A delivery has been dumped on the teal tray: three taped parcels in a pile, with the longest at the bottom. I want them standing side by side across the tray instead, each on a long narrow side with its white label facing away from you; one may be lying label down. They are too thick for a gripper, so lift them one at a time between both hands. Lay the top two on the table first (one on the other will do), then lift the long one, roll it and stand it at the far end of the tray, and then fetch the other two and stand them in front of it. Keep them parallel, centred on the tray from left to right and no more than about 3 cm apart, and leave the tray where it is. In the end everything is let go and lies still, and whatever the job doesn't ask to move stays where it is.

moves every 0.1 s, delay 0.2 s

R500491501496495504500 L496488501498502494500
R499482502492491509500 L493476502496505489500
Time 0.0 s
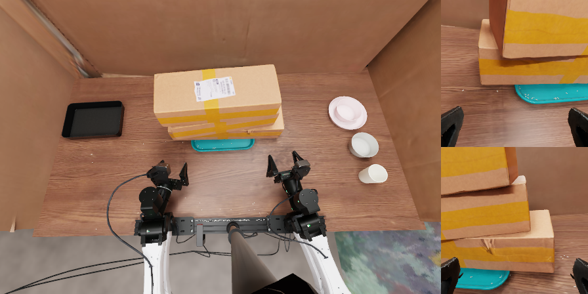C570 R558678309479503598597515520093 L456688303519528594598485485094

R496470502489486513500 L494459503496509484500
R489454500491482516500 L502444503500514483500
R485451500491480517500 L506443503501517483500
R483454500490479518500 L507445503501517483500
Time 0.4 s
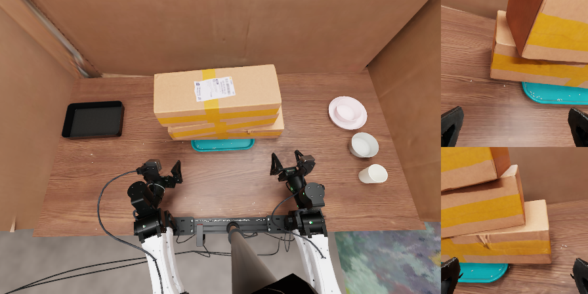C570 R561676311476515596594526520093 L448684304520537591594468492094

R484455500490479518500 L505444503501517484500
R486454501490480517500 L502444504502516486500
R487454501490481517500 L499443506503515487500
R489453503491483516500 L497444506503514489500
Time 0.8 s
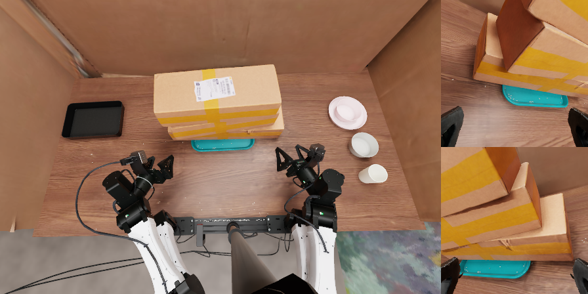C570 R560667313459525588584547526093 L446673305537539584583445489094

R491453505491484515500 L495444508504512490500
R493453507491485515500 L492445511505511491500
R495453513492485515500 L491447515505509492500
R496453516493485514500 L490448519505507493500
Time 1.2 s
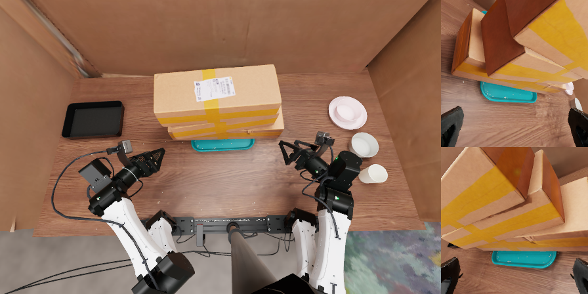C570 R559658315443532576570566525093 L444661308553538576568427490094

R497456524496485513500 L490452525505506493500
R497457531499485511500 L491455530505505492500
R497464525501488509500 L495464525504505493500
R495470527505489506500 L499471527506507493500
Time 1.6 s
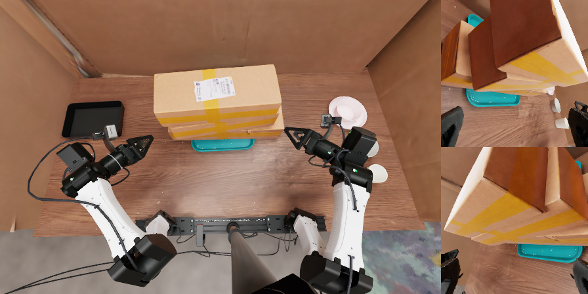C570 R559651322430532564557580522093 L439651314558535573561422489094

R494473532509489505500 L500475532509509494500
R494477536510489504500 L501477533510510494500
R493481537509490504500 L502480534510510494500
R493482536510491504500 L503480533512510496500
